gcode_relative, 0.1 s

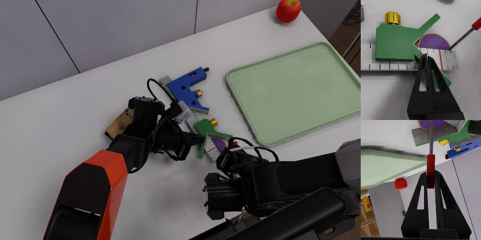R 223 -111 85, 71 -24 -66, 55 78 31, 8. L 288 -58 35, -19 -85 -49, -91 -4 41, 0. Camera 91 90 687, 38 -17 -91, -40 -92 0

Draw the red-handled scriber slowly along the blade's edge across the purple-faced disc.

T1 G91 G1 X-1.6 Y-0.2 Z0.0 A0.0 B0.0 C0.0 S0.0
T2 G91 G1 X0.3 Y0.0 Z0.0
